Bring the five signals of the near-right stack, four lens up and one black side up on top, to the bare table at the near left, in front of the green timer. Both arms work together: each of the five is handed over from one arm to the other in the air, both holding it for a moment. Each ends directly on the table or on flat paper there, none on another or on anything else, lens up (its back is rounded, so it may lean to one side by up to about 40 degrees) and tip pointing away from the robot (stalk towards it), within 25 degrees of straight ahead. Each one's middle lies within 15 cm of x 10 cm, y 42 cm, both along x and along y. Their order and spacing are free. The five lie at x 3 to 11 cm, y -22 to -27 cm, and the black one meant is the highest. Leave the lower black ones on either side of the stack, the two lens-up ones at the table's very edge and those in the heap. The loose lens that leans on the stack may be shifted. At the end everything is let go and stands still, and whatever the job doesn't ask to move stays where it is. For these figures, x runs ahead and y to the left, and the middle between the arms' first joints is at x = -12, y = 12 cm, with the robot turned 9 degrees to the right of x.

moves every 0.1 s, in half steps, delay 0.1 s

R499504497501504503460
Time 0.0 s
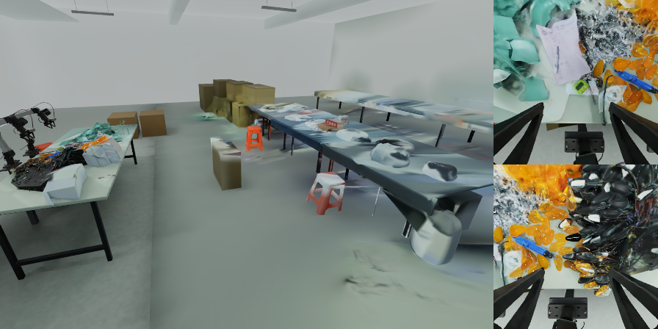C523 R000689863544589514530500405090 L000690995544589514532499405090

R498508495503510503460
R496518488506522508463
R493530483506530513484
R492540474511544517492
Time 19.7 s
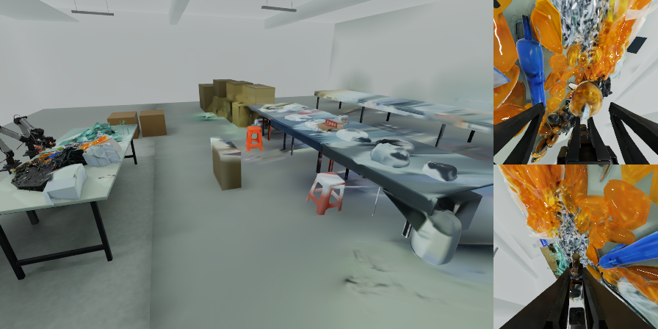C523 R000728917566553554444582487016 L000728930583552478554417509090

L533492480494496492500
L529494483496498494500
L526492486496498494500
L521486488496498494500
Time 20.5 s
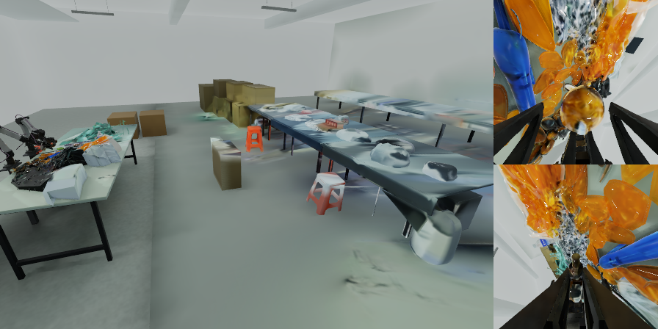C523 R000728917566553554444582487016 L000729927584550478553416510090

L513492492
L511488493495498496500
L511486493495498496460
L511488493497498497460
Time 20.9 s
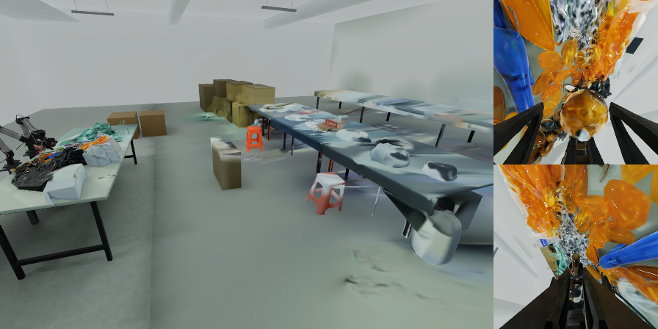C523 R000728917566553554444582487016 L000730927584550478553416510080

L510488495497498497460
R502494501 L504496495498500499460
R501494503 L504496495498500499460
R501494503 L503494497498500499460
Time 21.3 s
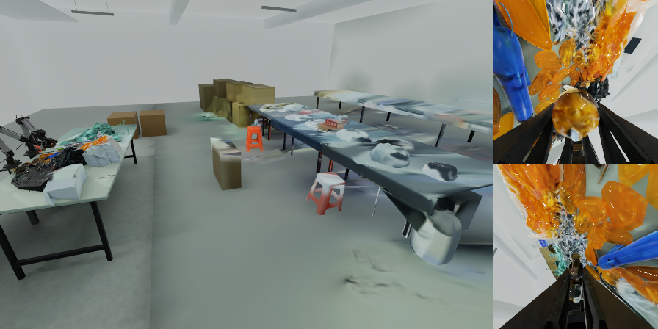C523 R000728917566554553444582486016 L000729927585549478552415510054

R501496503 L503496497
R501496504 L503496499
R501496504 L503496499
R501496504 L501496498
R501496504 L501496498
R501496504 L501496498
R501496504 L501496498
R501496504
R501496504
R501496503
R501496504
R501496504
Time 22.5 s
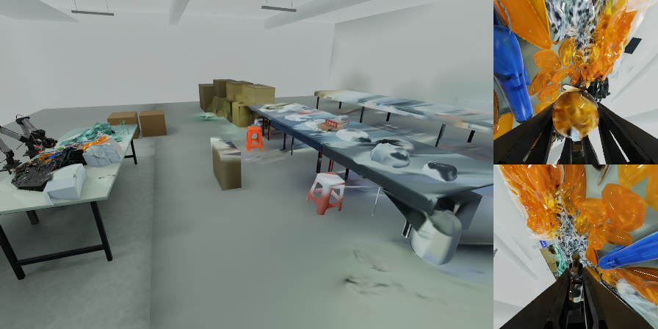C523 R000728916566554552444582486016 L000729926585549478552415510054

R501496503
R501496503
R501496503
R501496503
R501498504
R499498502
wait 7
R499498502500500500527
R499498502500500500527
R500500500500500500522
R501508490496504501500 L499502504507502498490
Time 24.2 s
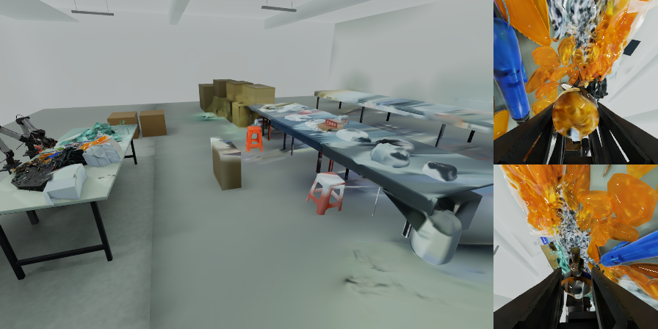C523 R000727918565552556445583487041 L000728926585548478552416515054

R503514486493506502500 L499504504507502498490
R503514486493506502500 L499504504507502498490
R502514488493506502500 L499504504506502500490
R500512481495506502500 L496506511506502500490
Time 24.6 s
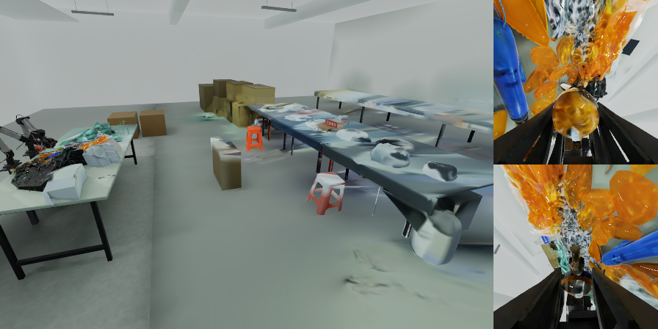C523 R000726918565551556446583487042 L000728926585548477551415514054

R499510474495504502500 L493508519
R497506454492504504500 L482510538504504506490
R495506437489506507500 L468512554504508508490
R491510406480510514493 L446518580507514515490
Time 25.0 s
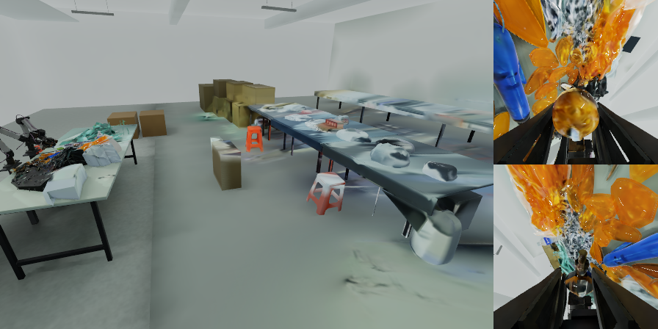C523 R000724916567550554447584489042 L000727928585547477551414511054

R483518386473512522493 L425528590510524525490
R481524364463518532495 L403540595515536535490
R478522352456522540500 L382550594518546545490
R477518345450526544500 L363562587517556553490
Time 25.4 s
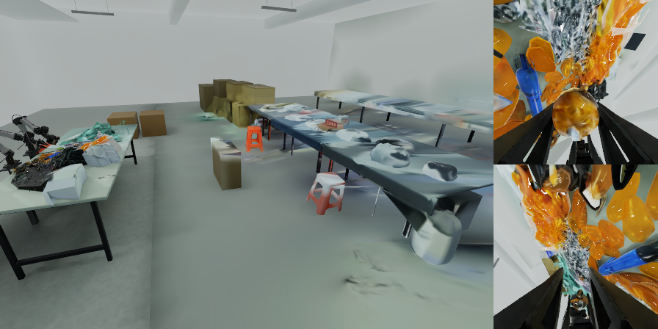C523 R000721897570558541441580488035 L000724946582552476554416504054

R470522341446528549500 L352564581518562557490
R463536340443530552500 L350552574513566558490
R462544340443532554500 L348542569510568555490
R462556351442532556500 L341544564508570556490
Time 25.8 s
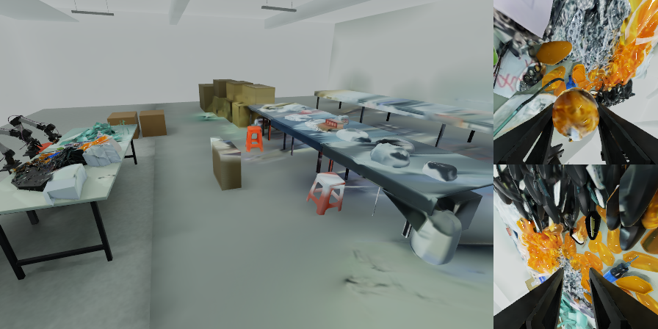C523 R000718874564575514426566485035 L000729968563572471570431481054

R463558359443532554500 L334546562504570559490
R465554384450528546500 L332538559503570558490
R469548398456526540500 L334530560501568556490
R474536423466520530500 L336526562501566556490
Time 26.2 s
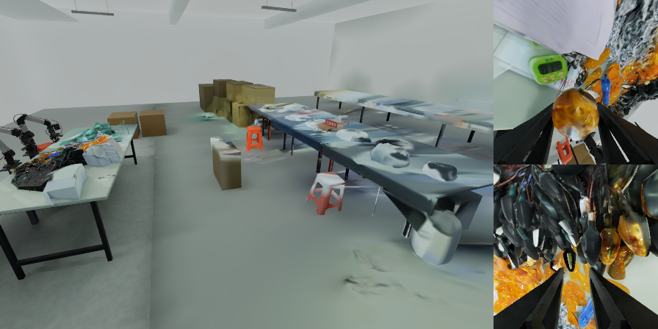C523 R000726855546587485412544485035 L000734986537587467575451456054

R481526440473516522500 L337524563503564558490
R484514460482510515500 L345526559502562560490
R487508472487506512500 L355528556502560560490
R486508480490504511500 L368534549500558559490
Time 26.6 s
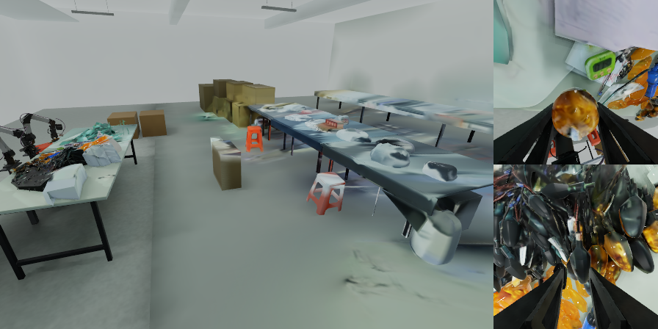C523 R000729848538588473408536487035 L000739999508596472569474432054

R486508485492504510500 L379536542499554557490
R486510485492504510500 L399536528498546552490
R486510486494504511500 L414532520498538546490
R487508489495502509500 L432524512497528537490
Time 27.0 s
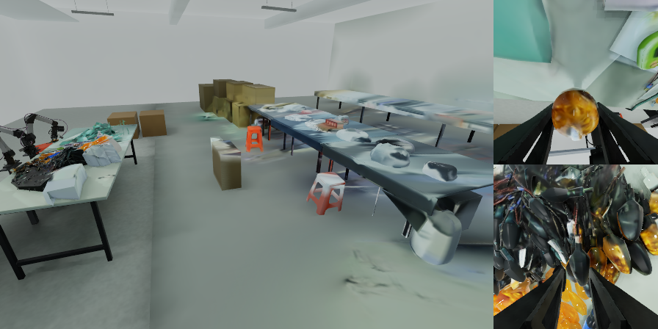C523 R000729847537588471407535487035 L000745999482596481554493416054

R491504490498502506500 L441520500493520531490
R496500494 L448514486488512528490
L454510475486506522490
L458508468482500521490
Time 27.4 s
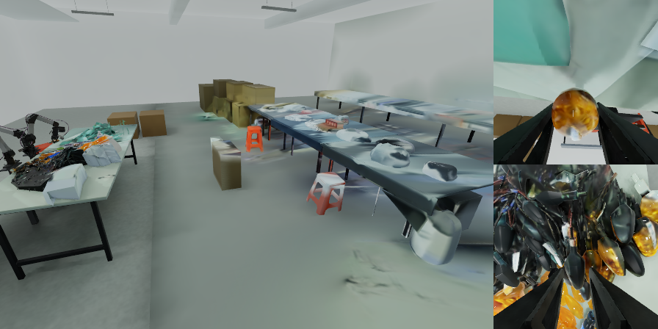C523 R000730846534589469406532488035 L000747999473596489544503410054

L460506464481498519490
L462506463481498519490
L462506463481498519490
L464504464481498517490
